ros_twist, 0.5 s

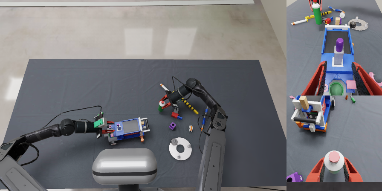R 538 -176 134, -21 67 -71, 95 30 0, 36. L 389 115 180, 14 -86 -49, -99 -16 0, 39. Camera 65 -30 1208, 45 -3 -89, -3 -100 2

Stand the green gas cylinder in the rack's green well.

right_twist: {linear: {x: -0.002, y: 0.000, z: -0.001}, angular: {x: 0.00, y: 0.01, z: 0.01}}
right_gripper: {position: 0.000}
left_twist: {linear: {x: 0.000, y: 0.000, z: 0.000}, angular: {x: 0.00, y: 0.00, z: 0.00}}
left_gripper: {position: 0.062}
